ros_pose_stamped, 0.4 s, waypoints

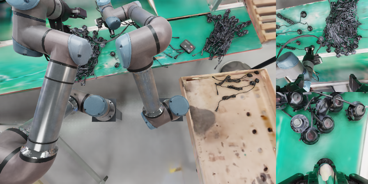R 578 190 33, -1 0 -100, 95 31 -1, 27. L 373 287 443, 53 -1 -85, -1 100 -2, 88. Camera -108 0 986, 23 -1 -97, -1 -100 0
right_pose: {position: {x: 0.5777, y: 0.1896, z: 0.0329}, orientation: {x: -0.587, y: -0.810, z: 0.002, w: 0.002}}
right_gripper: {position: 0.0272}
left_pose: {position: {x: 0.3734, y: 0.2870, z: 0.4427}, orientation: {x: -0.007, y: 0.962, z: -0.008, w: 0.273}}
left_gripper: {position: 0.0876}

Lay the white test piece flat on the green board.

right_pose: {position: {x: 0.5776, y: 0.1898, z: 0.0795}, orientation: {x: -0.587, y: -0.810, z: 0.002, w: 0.002}}
right_gripper: {position: 0.0001}
